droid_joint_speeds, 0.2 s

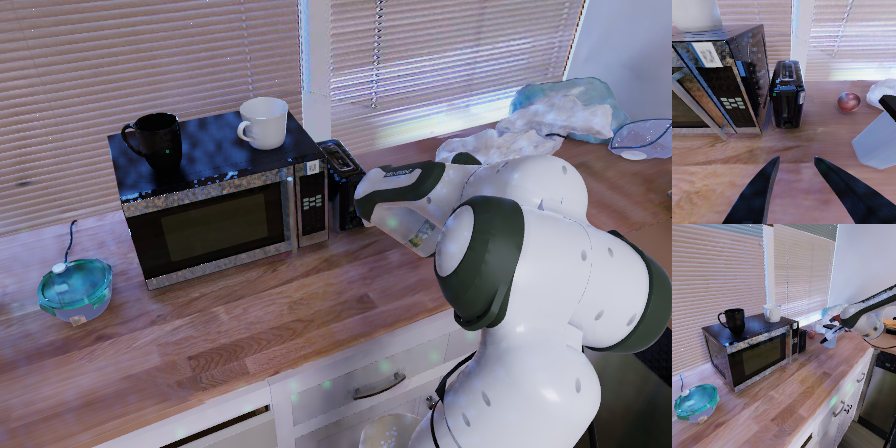R joints 65 -22 -94 -132 14 170 -3, 579 -316 140, 66 1 -75, -2 -100 -3, 51. Camera -191 181 848, 71 -34 -62, -43 -90 0

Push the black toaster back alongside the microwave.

[0.01, -0.01, -0.01, 0.00, 0.02, 0.01, -0.03, 0.39]
